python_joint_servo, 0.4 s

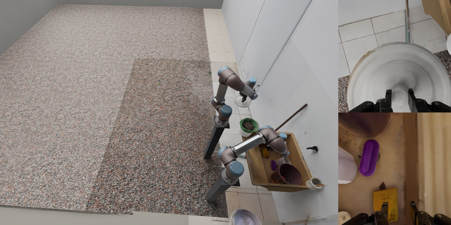R joints 116 -17 67 -138 -94 -62, 616 131 193, -1 -7 -100, -100 3 1, 38. L joints 117 -93 134 -131 -90 -137, 270 592 546, 0 0 -100, -27 -96 0, 29. Camera -526 -828 2095, -4 60 -80, 100 6 0
right.servo_j([2.030, -0.292, 1.175, -2.409, -1.634, -1.074])
right.gripper.move(0.038)
left.servo_j([2.044, -1.631, 2.345, -2.287, -1.579, -2.389])
left.gripper.move(0.029)

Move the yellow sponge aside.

right.servo_j([1.970, 0.051, 0.810, -2.409, -1.621, -1.291])
left.gripper.move(0.000)
